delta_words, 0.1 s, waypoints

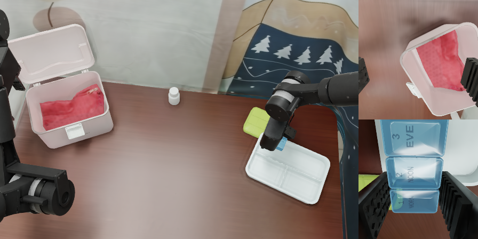R 258 957 438, 1 100 0, -43 0 -90, 37. L -419 812 471, -1 100 2, 12 -2 99, 80. Camera 1045, 0 89 46, 100 0 0

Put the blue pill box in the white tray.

R near 1 tipaway 0 close 37 L right 0 tipaway 0
